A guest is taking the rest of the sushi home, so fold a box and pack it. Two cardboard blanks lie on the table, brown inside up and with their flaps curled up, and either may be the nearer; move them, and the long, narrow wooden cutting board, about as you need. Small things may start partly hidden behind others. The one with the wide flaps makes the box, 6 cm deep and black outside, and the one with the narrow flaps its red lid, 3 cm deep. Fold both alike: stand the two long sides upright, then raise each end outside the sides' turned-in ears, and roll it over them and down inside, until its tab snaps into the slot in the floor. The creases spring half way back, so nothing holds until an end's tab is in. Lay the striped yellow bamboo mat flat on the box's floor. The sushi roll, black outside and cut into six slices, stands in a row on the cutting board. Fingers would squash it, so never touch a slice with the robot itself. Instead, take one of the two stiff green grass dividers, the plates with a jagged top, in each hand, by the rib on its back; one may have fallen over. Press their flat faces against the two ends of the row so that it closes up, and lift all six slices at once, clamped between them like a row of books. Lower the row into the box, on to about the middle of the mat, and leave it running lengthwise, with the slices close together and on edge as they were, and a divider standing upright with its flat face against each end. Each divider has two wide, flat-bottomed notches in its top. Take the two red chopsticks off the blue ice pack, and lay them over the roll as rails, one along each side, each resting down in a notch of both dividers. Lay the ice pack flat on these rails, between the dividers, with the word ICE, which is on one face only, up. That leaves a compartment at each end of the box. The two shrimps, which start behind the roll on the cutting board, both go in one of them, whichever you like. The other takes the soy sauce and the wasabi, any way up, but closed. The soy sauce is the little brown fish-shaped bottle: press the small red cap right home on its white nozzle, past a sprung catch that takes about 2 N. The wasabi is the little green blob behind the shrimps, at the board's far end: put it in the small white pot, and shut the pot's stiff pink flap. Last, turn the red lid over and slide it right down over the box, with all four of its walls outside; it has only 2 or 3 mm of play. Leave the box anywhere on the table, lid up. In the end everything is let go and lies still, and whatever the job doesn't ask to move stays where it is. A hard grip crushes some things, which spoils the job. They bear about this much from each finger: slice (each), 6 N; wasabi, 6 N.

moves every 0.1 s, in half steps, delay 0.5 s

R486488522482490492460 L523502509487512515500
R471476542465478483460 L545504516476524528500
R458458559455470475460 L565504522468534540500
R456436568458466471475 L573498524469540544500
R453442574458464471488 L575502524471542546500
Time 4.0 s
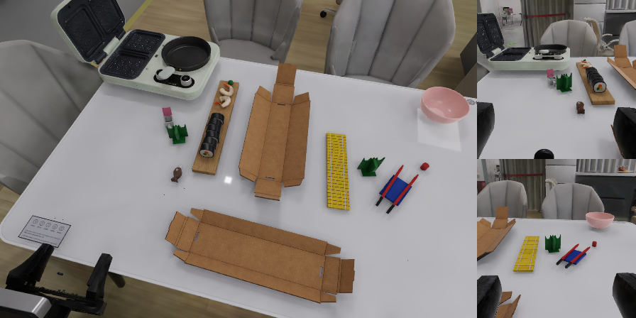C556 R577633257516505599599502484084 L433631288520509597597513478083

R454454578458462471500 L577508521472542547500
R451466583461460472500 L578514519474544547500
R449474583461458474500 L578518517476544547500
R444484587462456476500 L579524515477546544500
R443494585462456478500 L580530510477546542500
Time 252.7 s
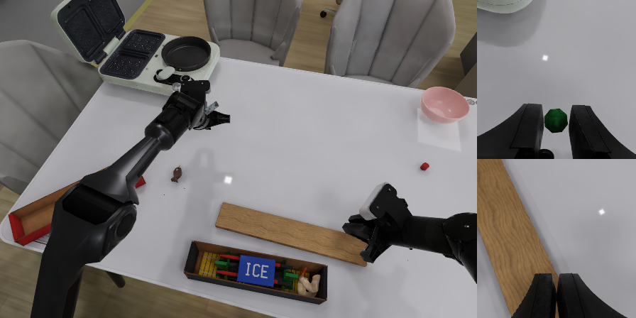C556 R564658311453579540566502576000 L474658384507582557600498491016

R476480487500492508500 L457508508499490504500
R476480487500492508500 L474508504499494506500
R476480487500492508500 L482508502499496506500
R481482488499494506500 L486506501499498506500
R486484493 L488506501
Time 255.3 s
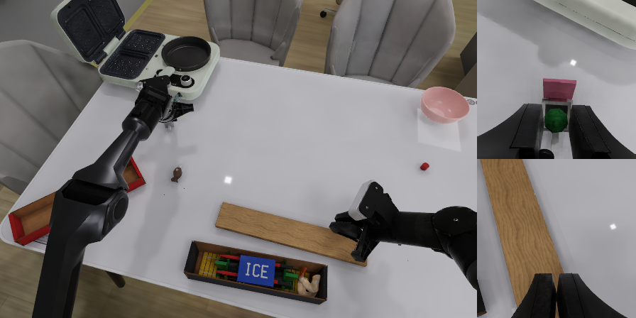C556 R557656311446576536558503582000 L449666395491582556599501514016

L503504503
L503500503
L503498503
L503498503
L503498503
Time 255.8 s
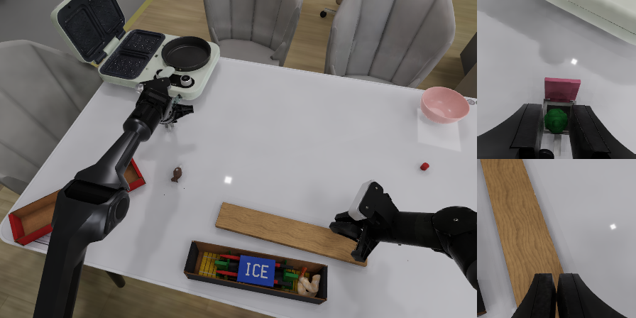C556 R557656311446576536558503582000 L448668395491582556599501515016

hold
hold
hold
L500500500500500500507
L500500500500500500507
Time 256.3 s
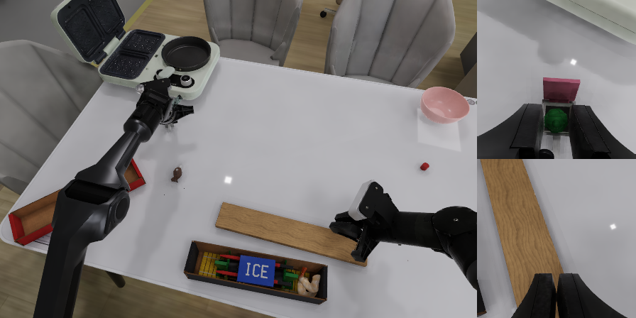C556 R557656311446576536558503582000 L449669396491582556599500514016

hold
hold
hold
hold
hold
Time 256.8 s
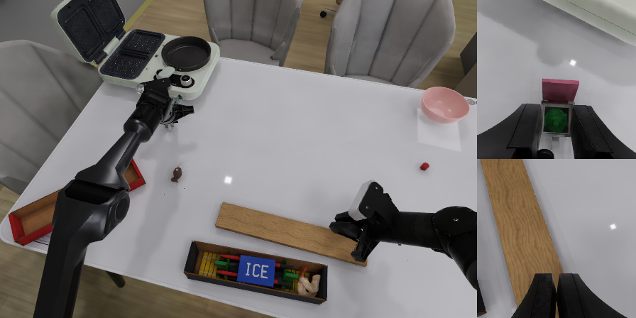C556 R557656311446576536558503582000 L449669396492582557599500514020

hold
L505496487509500502500
L506494474515500503500
L512488471519500502500
L514486480515500501500
L517486484513502501500
L515484484513502501500
L512486483513502501500
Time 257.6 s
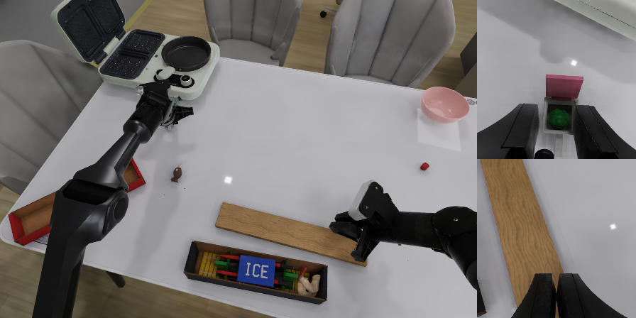C556 R557656311446576536558503582000 L448669394491581558599501515022

L514488482513500501500
L512488483511500502500
L512490483511500502500
L509492488509502502500
L508494492
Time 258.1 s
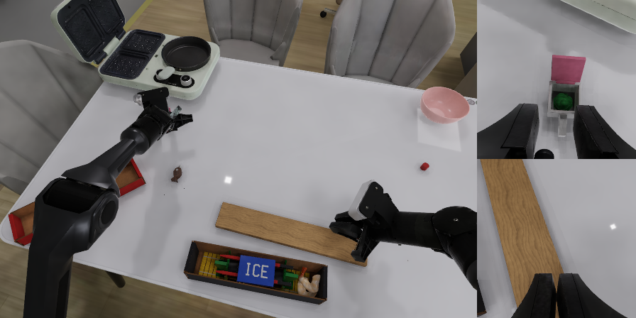C556 R557656311446576536558503582000 L448668390489575565599501515022

L505496495
L503498495
L503498495
L503498495
L503500495
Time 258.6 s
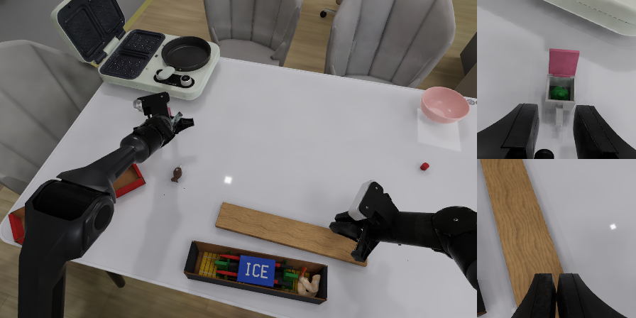C556 R557656311446576536558503582000 L449667388489570571599500515022

L499500496
L495500497
L495500497
L496502499
hold
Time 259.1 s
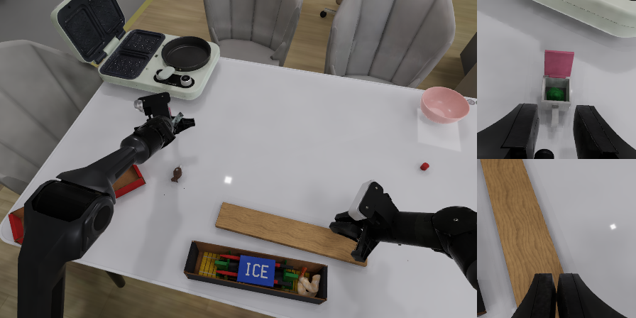C556 R557656311446576536558503582000 L450666388490569572599500514022

hold
hold
L498512502498498500500
L497522505
L495528507496498499500
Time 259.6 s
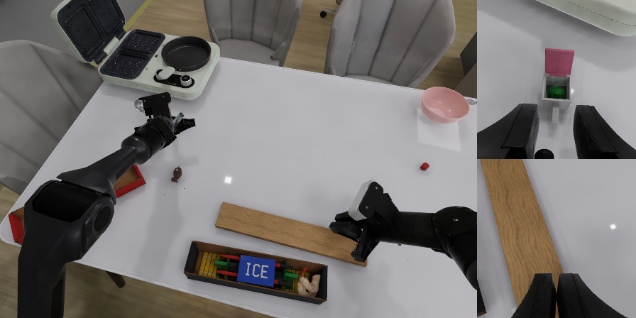C556 R557656311446576536558503582000 L450666388489569571599501515022

L498530511
L500522508
L500518508
L498516511
L499518513498502498500
L497520513
L496516511
L494512510
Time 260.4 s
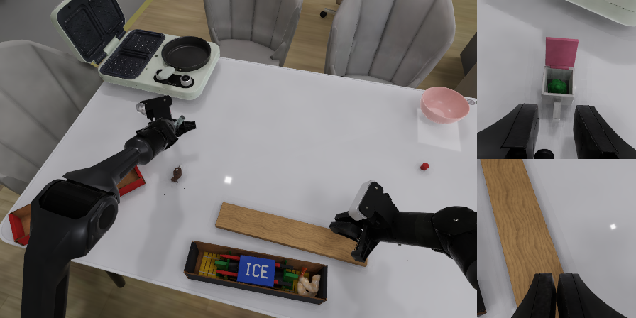C556 R557656311446576536558503582000 L450670388488571570599501515022

L495506507
L495502507
L495502507
L495502507
L497502507
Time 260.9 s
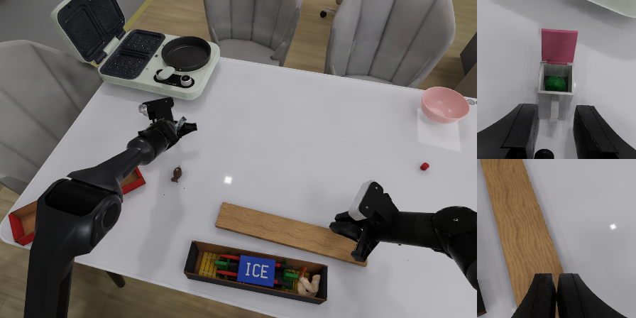C556 R557656311446576536558503582000 L450673389489572569599502515022

L499500504
L503500503
L502500502
L502500502500500500494
L502500500500500500494
L500500500498500500488
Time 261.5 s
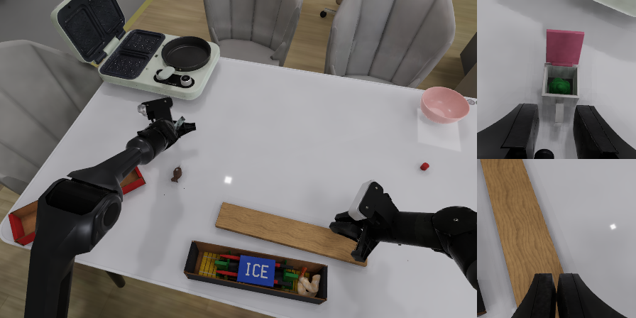C556 R557656311446576536558503582000 L449674389488572569599501515022

L500500500498500500490
L500500500500500500492
L498500498500498500495
L498502498498498500495
L498502498498498500495
